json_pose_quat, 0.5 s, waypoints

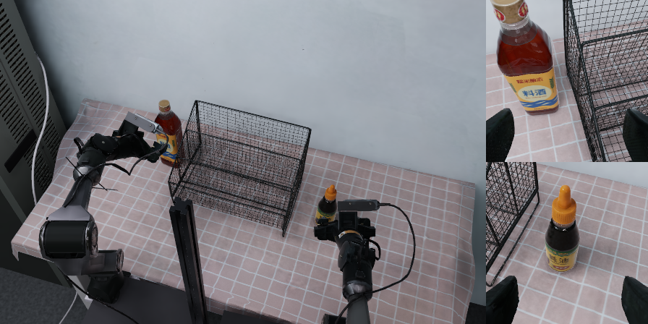R 254 -244 194, 77 17 -62, 26 -96 5, 74. L 323 289 250, 76 -21 -61, -28 -96 -3, 74. Camera -447 -192 1223, 61 18 -77, 28 -96 0
{"right": {"position": [0.254, -0.244, 0.194], "rotation": [0.034, -0.890, -0.129, -0.435], "gripper": 0.074}, "left": {"position": [0.323, 0.289, 0.250], "rotation": [0.051, 0.887, -0.134, 0.438], "gripper": 0.074}}

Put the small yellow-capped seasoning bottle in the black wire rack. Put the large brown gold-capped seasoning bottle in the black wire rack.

{"right": {"position": [0.318, -0.226, 0.198], "rotation": [0.054, -0.921, -0.146, -0.358], "gripper": 0.070}, "left": {"position": [0.406, 0.317, 0.277], "rotation": [0.089, 0.868, -0.170, 0.457], "gripper": 0.070}}
